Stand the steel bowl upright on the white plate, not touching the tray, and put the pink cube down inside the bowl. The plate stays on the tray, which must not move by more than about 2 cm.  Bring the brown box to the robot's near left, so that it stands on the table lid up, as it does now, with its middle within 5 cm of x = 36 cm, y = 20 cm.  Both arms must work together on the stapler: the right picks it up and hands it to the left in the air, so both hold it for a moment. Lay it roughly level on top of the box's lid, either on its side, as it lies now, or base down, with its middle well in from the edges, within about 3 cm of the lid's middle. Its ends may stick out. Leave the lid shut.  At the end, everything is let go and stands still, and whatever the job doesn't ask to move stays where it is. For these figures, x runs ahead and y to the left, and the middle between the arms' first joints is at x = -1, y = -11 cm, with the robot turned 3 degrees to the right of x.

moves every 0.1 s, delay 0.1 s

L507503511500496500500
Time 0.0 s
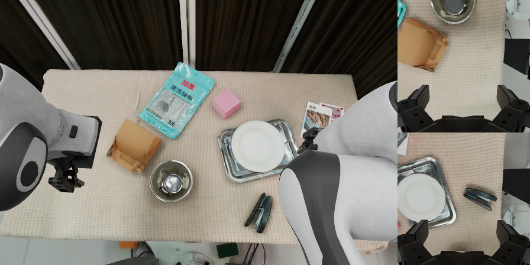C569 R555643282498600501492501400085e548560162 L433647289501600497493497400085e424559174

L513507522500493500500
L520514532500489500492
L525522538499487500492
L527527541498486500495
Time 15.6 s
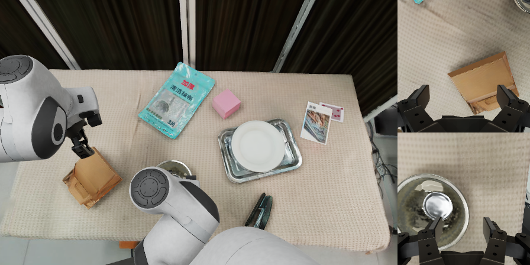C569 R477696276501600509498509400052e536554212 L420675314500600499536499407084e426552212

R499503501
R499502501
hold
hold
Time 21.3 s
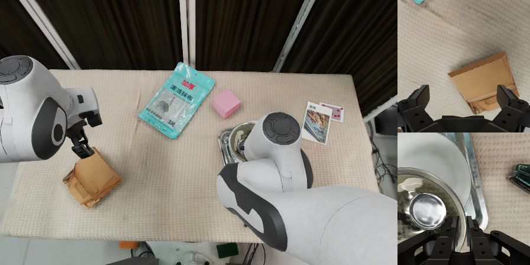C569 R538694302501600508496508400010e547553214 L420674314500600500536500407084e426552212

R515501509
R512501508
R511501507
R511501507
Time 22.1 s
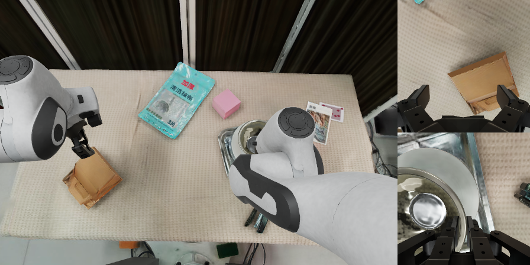C569 R546697306501600507496507400010e549554219 L420674314500600500536500407084e426552212

R506498504
R503497504
R502496503
R502495503
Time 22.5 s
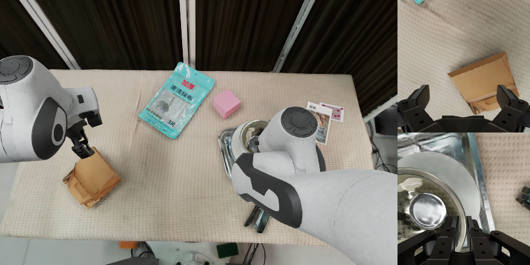C569 R547697306501600507497507400010e550555220 L420674314500600500536500407084e426552212

R502496502
R501496501
R499497500
R498497499
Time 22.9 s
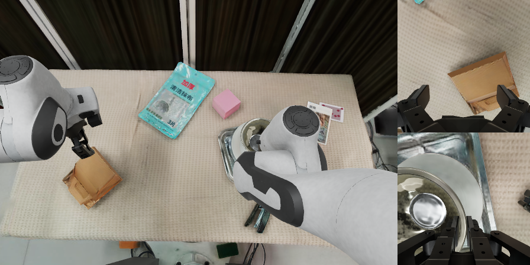C569 R547697307501600508499508400010e550555220 L420674314500600500536500407084e426552212

R498498498
R499498498
R500498498
R501498498
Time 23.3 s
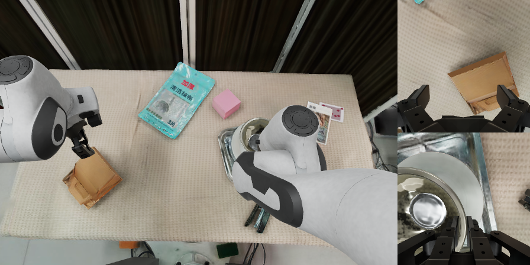C569 R547697308501600508499508400010e550555220 L420674314500600500536500407084e426552212

R500499498
R500500497
R500501497
R500501497
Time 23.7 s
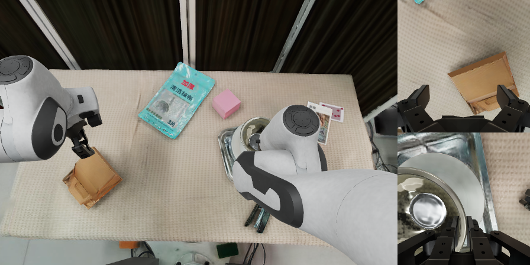C569 R547696308501600509499509400010e550554220 L420674314500600500536500407084e426552212

R500500497
hold
hold
hold
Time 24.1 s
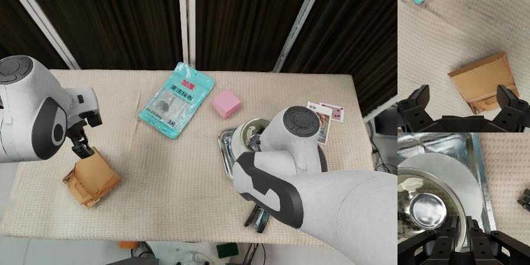C569 R547696307501600508498508400010e550554220 L420674314500600500536500407084e426552212

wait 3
R499506502
R499511505
R499518505
R499524505
R499527506
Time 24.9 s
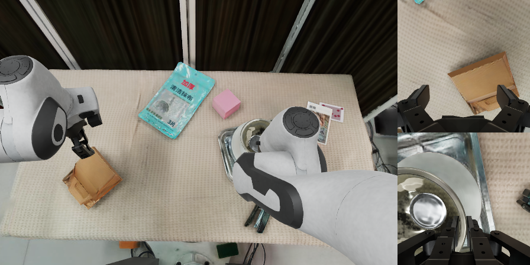C569 R547697307501600508499508400010e550555220 L420674314500600500536500407084e426552212

R500528507
R501525506
R501521506
R501515507
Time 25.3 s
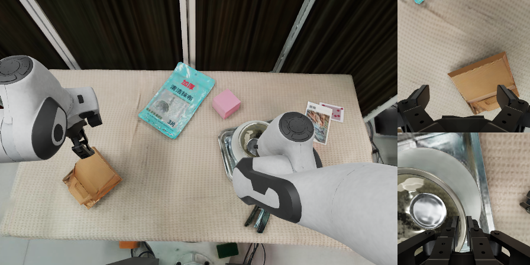C569 R547703306500600507500507400010e551556225 L420674314500600500536500407084e426552212

R500510508
R500507508
R500506509
R500506508502502500532
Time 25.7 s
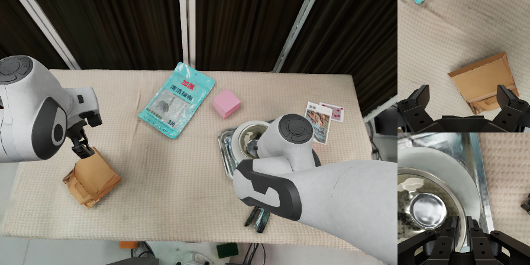C569 R547705306500600507500507400010e552557227 L420674314500600500536500407084e426552212

R500506508502502500532
R500506507501501500530
R499505505500501500521
R499504504500501500511
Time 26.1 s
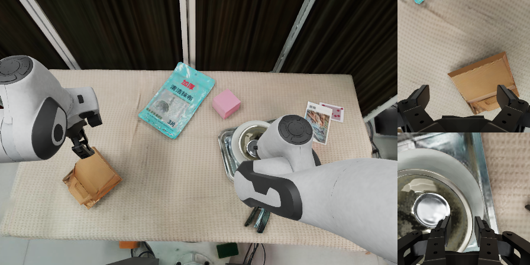C569 R547706307501600509499509400035e552557228 L420674314500600500536500407084e426552212

R499502502
hold
hold
hold
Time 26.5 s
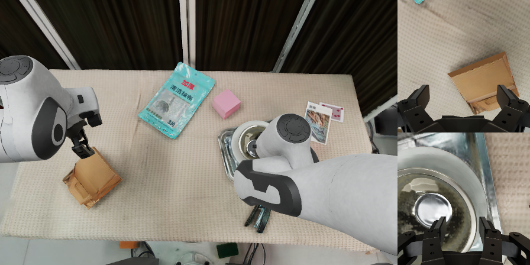C569 R547707308500600508498508400042e553558230 L420674314500600500536500407084e426552212

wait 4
R500487499
R500475499
R496461508499496500506
R491452515498492500506
R485460526498487500516
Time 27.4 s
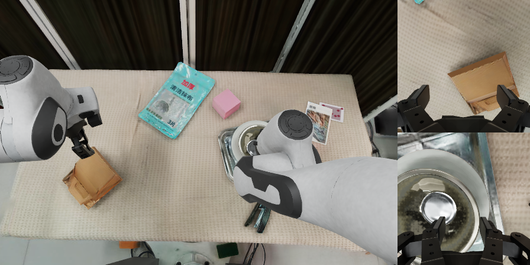C569 R547701310501600509499509400046e552557227 L420674314500600500536500407084e426552212

R480473534497485500512
R477488537496484501508
R481499529495487501500
R481506532495486501511
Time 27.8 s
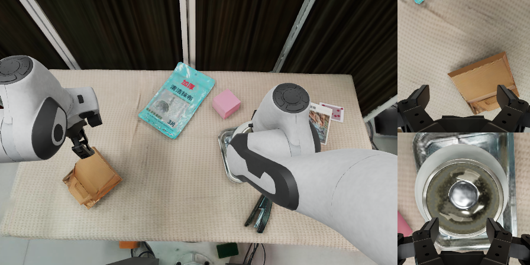C569 R542691320501600510511510401060e550556225 L420674314500600500536500407084e426552212

R481509535495484500511
R479509541495483500508
R482508534495486500500
R481508536495486501512
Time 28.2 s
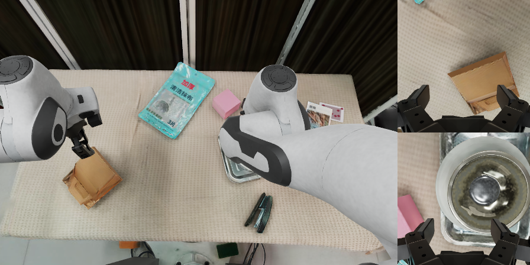C569 R537692330501600508524507403071e551559233 L420674314500600500536500407084e426552212

R480509538495484500512
R478508543495483500509
R481507535496486500500
R480509537495485501500
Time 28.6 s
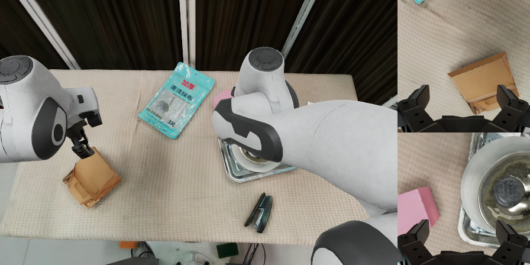C569 R532693340501600506536505407083e551564242 L420674314500600500536500407084e426552212

R481510536495485501500
R481509536496485501500
R482508534496487501500
R485507526496489501500
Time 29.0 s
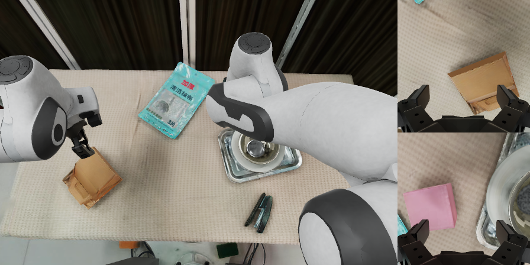C569 R528695350501600504547503412083e551570250 L420674314500600500536500407084e426552212

R487507521496490500500
R489506518497491500500
R490505515497492501500
R491505513497493501500
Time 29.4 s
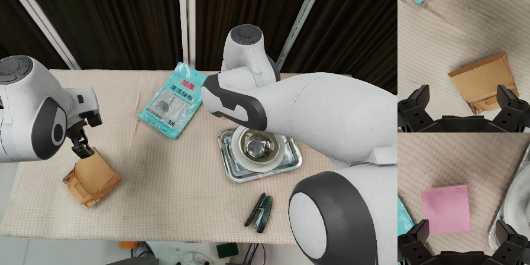C569 R525698356501600503554502416083e551575256 L420674314500600500536500407084e426552212

R492504511497493501500
R492504510497494501500
R491503510497494501500
R491502509497494501500
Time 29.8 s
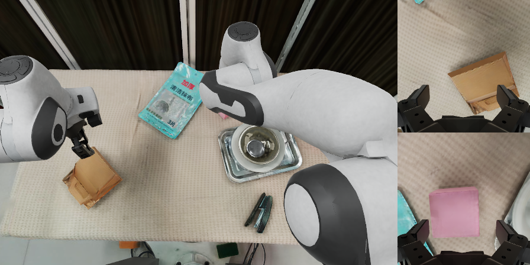C569 R524699359501600502557501418083e550577258 L420674314500600500536500407084e426552212

R492501507498495501500
R494500504498495501500
R495499502498496501500
R496498501498496501500
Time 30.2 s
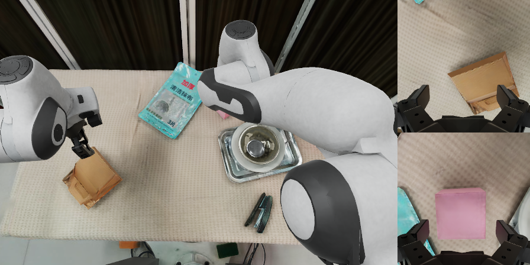C569 R523700361501600502558501419083e550579260 L420674314500600500536500407084e426552212

R496498501498497501500
R496498500498497501500
R496499500498498501500
R497499500
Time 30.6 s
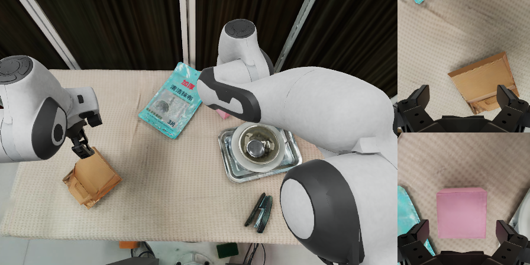C569 R522700361501600501560500420083e550579260 L420674314500600500536500407084e426552212

hold
hold
hold
hold
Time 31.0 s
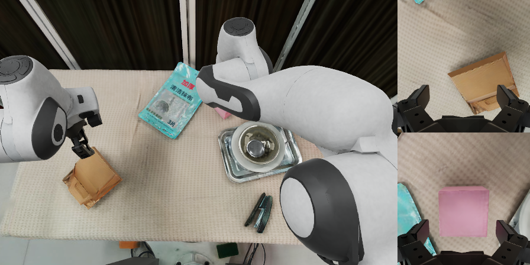C569 R522700361501600500561500421083e550580261 L420674314500600500536500407084e426552212

hold
hold
hold
hold
hold
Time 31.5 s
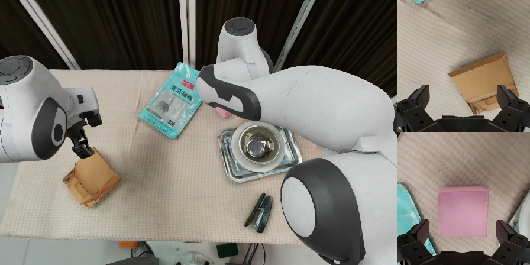C569 R522700361500600500561500421083e551580261 L420674314500600500536500407084e426552212

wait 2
R502501501
R504503502
R505504502
R505505503500499500500
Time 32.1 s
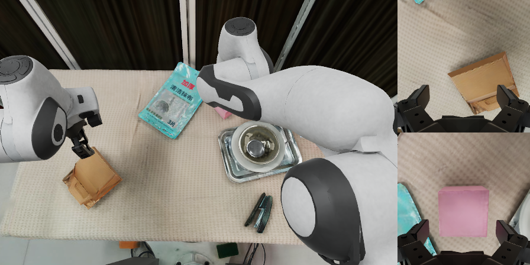C569 R522700361500600500561500420083e551580261 L420674314500600500536500407084e426552212

R504508505
R502511508
R501515508
R501518507
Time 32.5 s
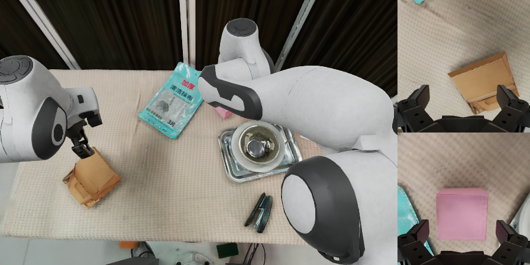C569 R523702361500600499561500421083e551581262 L420674314500600500536500407084e426552212

R501520506
R501520507
R501519508
R502517508503499499500
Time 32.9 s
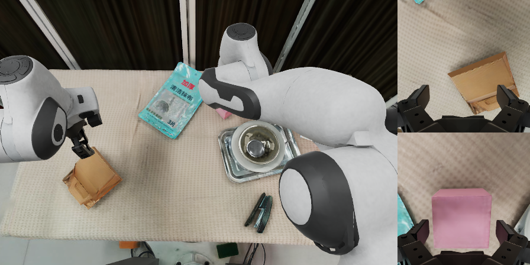C569 R523707361499600497561499421083e551584264 L420674314500600500536500407084e426552212

R502514507503499498500
R502511506503499498500
R502507507503499498500
R502504507503499498500
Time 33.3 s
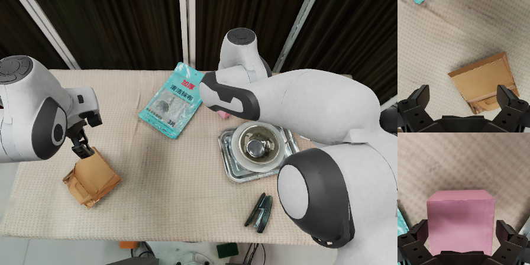C569 R523711361498600497561499421083e551586265 L420674314500600500536500407084e426552212

R502502508503499498500
R502502507503499498500
R502502507503499498460
R502503506503499498460
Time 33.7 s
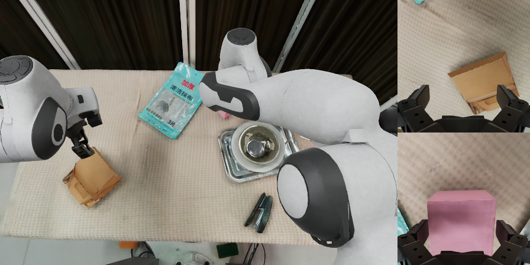C569 R523711361498600497561499421081e551586265 L420674314500600500536500407084e426552212

R502503506503499498460
R501502504502499498460
R501503502501500499460
R501503501501501499460
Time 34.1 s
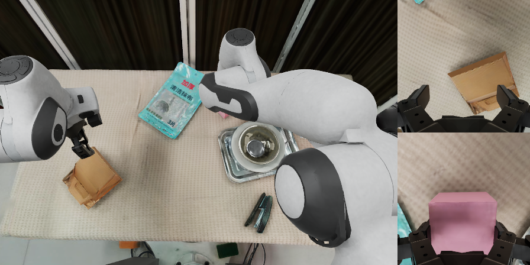C569 R523711362500600499562500421066e551586265 L420674314500600500536500407084e426552212

R501502501500501500460
R501502500
R501502500
R501502500
R501502500
R501491500
R501481500
R505462494500499500490
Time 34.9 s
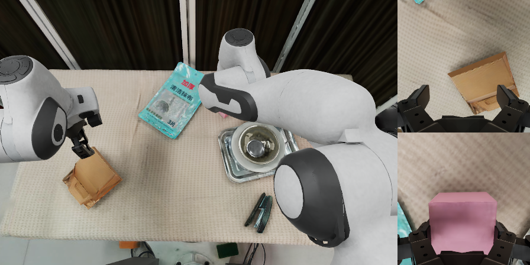C569 R523711363500600500562500422066e551586265 L420674314500600500536500407084e426552212

R508444486500497500490
R517436469499495500490
R524434451498493500490
R520451451497494500490
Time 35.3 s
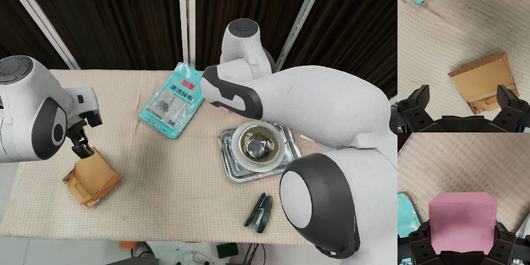C569 R526700364501600503564502423066e551581261 L420674314500600500536500407084e426552212

R520464445496495501490
R519473442496495501490
R519477441496494502490
R522479439497494502490
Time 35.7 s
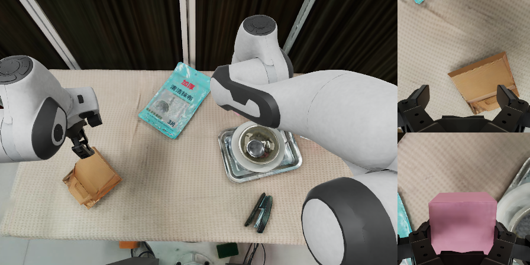C569 R533690353502600501567500426066e554570250 L420674314500600500536500407084e426552212

R523480439498494502490
R523481441499494501490
R522486441499494501490
R519490444499495501490
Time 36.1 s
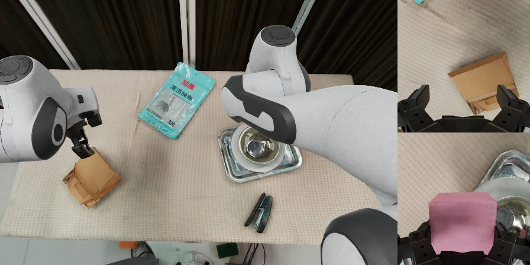C569 R540688342501600500570499429066e555564242 L420674314500600500536500407084e426552212

R517493449500495501490
R514494455500496501490
R510494462500496501490
R507497467500497502490
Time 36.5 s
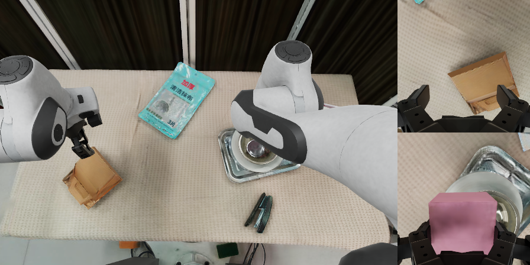C569 R546687333501600500573499432066e554560234 L420674314500600500536500407084e426552212

R505499472500497502490
R504501475
R504502477
R503502478
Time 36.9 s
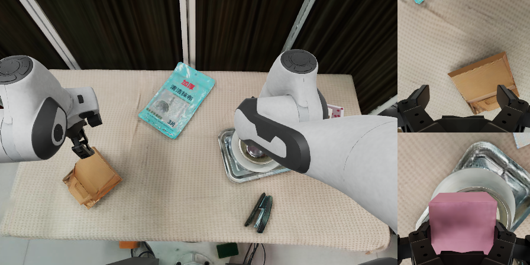C569 R548688329501600501575500433066e554559231 L420674314500600500536500407084e426552212

R503501478499498501490
R504501479
R503499481
R503497483
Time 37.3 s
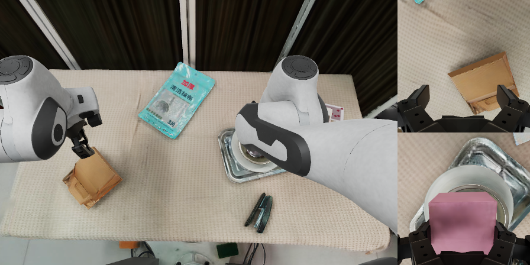C569 R548691326501600500575500434066e554559231 L420674314500600500536500407084e426552212

R502495484
R502494485
R501494487
R500495490
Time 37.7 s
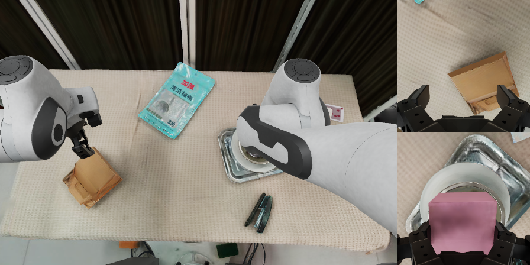C569 R549690324500600500576500435066e554558229 L420674314500600500536500407084e426552212

R499497494
R498500498
R498501500
R499502502
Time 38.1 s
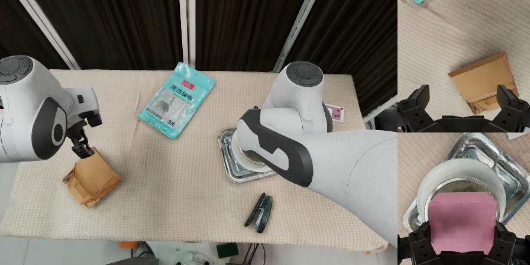C569 R549689322501600500576500435066e553557227 L420674314500600500536500407084e426552212

R500502502
R500502502
R500502502
R499502502
R499502502
R499502502
R499502503
R499501503
R499500503
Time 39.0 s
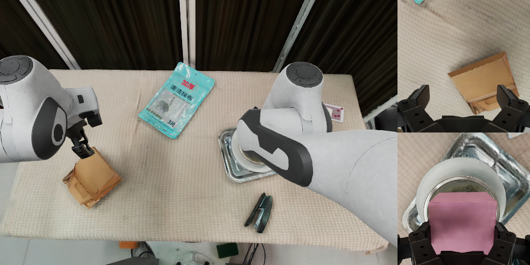C569 R549690321500600500576500435066e553557227 L420674314500600500536500407084e426552212

R500500503
R500499502
hold
hold
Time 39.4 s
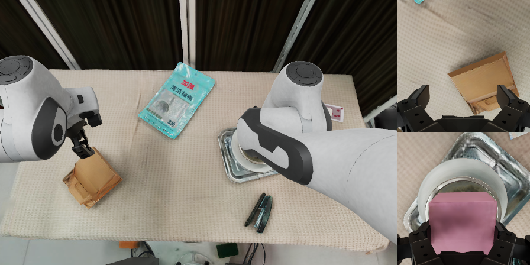C569 R549690322500600500576500435066e553557228 L420674314500600500536500407084e426552212

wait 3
R498502497
R495503494
R493504492
R493505490
R494509493
R496514498
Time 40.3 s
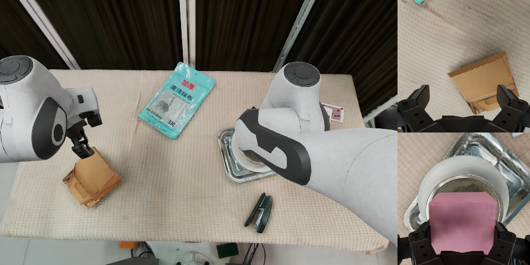C569 R548690322500600499576500436066e553557228 L420674314500600500536500407084e426552212

R497519499
R499524500
R500526499
R501526499
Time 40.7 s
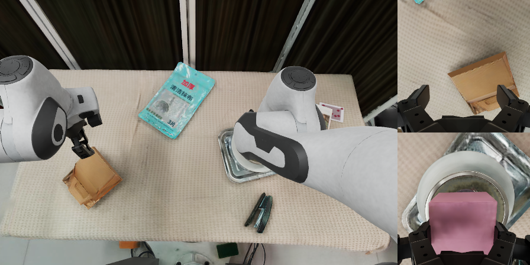C569 R546695322499600499577500436066e554559231 L420674314500600500536500407084e426552212

R502524499
R502522499
R502517498
R501513498
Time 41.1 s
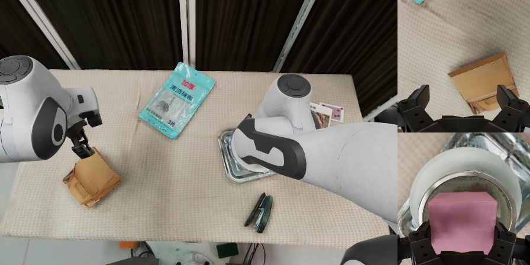C569 R546702321498600499576500436066e556561236 L420674314500600500536500407084e426552212

R501508498
R501504499
R502502499502501498519
R502502499502501498519
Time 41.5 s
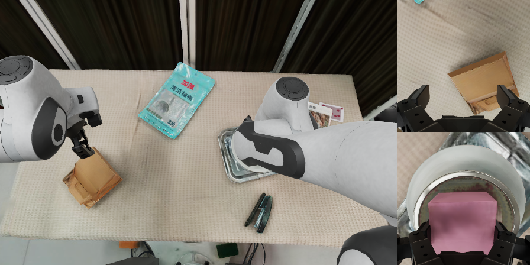C569 R546704321498600499576500436066e556562238 L420674314500600500536500407084e426552212

R502502498502501498519
R502502498501501498512
R501502497
R500501497
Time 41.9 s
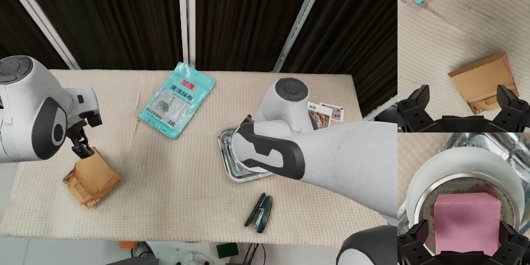C569 R547704321499600500576500435085e556562238 L420674314500600500536500407084e426552212

hold
hold
hold
hold
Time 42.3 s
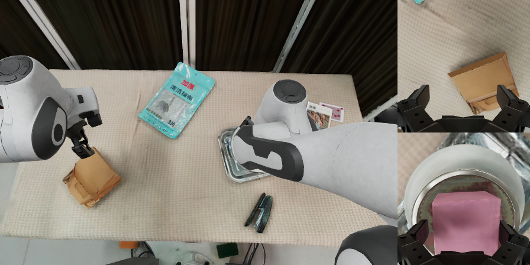C569 R547705321500600500576500435085e556562237 L420674314500600500536500407084e426552212

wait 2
R501488500
R501478500
R501464495499499501500
R500452488497498502500
R500459472495496504500
R501471458493494505500
